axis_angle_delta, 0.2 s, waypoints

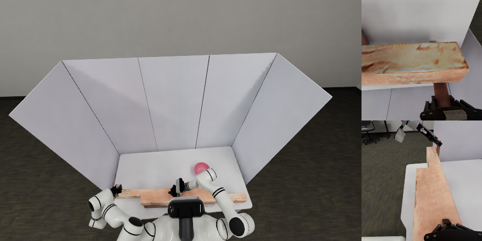R 281 93 157, 1 72 -70, 100 -2 0, 0. L 340 501 182, 80 -2 -60, 3 100 0, 30. Camera -77 34 1421, 66 -4 -75, -5 -100 1

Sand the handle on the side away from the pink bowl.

right position: 0.0 -0.3 -0.3; rotation: -0.77 -0.54 -0.33 0.4
left position: 0.0 -3.3 0.1; rotation: -0.25 -0.97 -0.01 0.9; gripper: 0.0
